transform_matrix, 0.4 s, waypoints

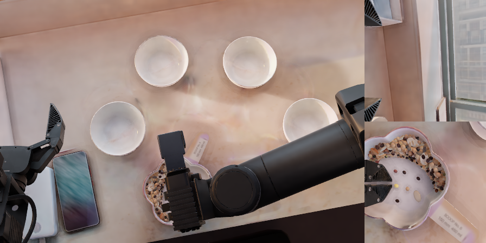R 246 35 17, 0 0 -100, 3 -100 0, 6. L 474 296 211, 94 -14 -31, -15 -99 -2, 108. Camera 208 54 998, 22 -4 -98, -18 -98 0
right matrix: 0.999 0.032 -0.001 0.246 0.032 -0.999 -0.001 0.035 -0.001 0.000 -1.000 0.017; gripper: 0.006
left matrix: 0.306 -0.151 0.940 0.474 -0.061 -0.988 -0.139 0.296 0.950 -0.015 -0.312 0.211; gripper: 0.108

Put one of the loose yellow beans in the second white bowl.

right matrix: 0.999 0.034 -0.003 0.246 0.034 -0.999 -0.001 0.035 -0.003 0.001 -1.000 0.038; gripper: 0.004
left matrix: 0.307 -0.151 0.939 0.474 -0.062 -0.988 -0.139 0.296 0.950 -0.015 -0.313 0.211
